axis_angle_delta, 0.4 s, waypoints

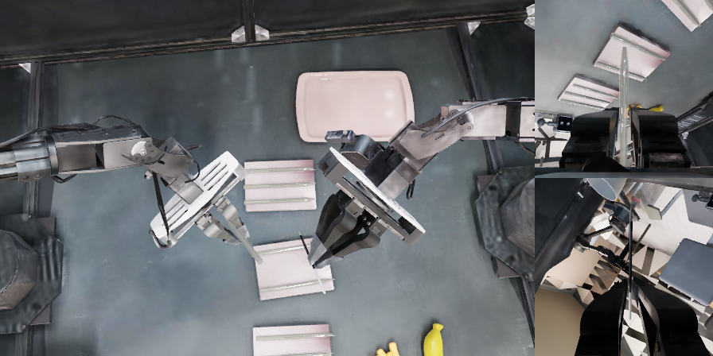R -78 -48 318, -54 73 -43, -47 -68 -56, 2. L -6 50 162, -39 -48 -79, 59 -78 19, 7. Camera -184 14 937, 32 -2 -95, -10 -100 -1

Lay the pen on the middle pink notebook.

right position: -1.6 0.6 0.9; rotation: 0.02 -0.64 0.77 0.3; gripper: 0.0
left position: 1.9 -4.0 3.2; rotation: -0.88 0.22 -0.42 10.0; gripper: 0.0
